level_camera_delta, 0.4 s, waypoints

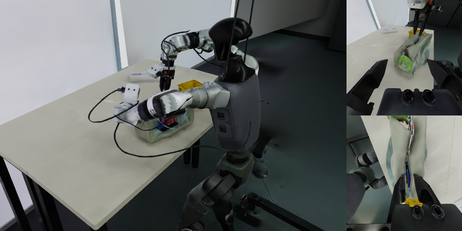R -33 568 1146, -14 98 -12, -68 0 74, 17. L -121 559 1004, 24 34 91, 97 0 -25, 83. Camera 760, 0 52 86, 100 0 0

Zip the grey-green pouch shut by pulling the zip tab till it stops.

R454496462490511511501 L500500500500500500501
